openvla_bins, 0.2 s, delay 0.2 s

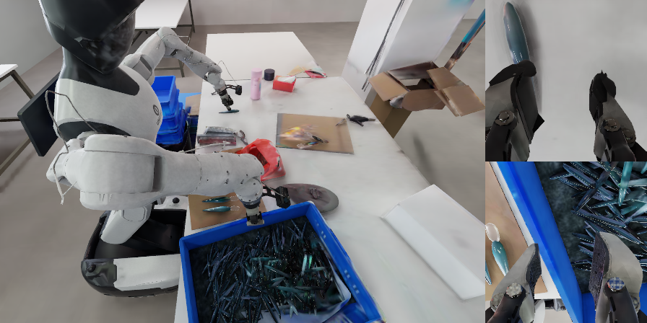R 47 202 759, 17 67 72, 5 73 -68, 40. L -88 -369 1440, 33 58 74, 1 78 -62, 40. Camera 885, 0 -68 -73

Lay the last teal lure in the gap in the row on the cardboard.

128 128 128 128 128 128 87 129 125 137 127 126 126 87
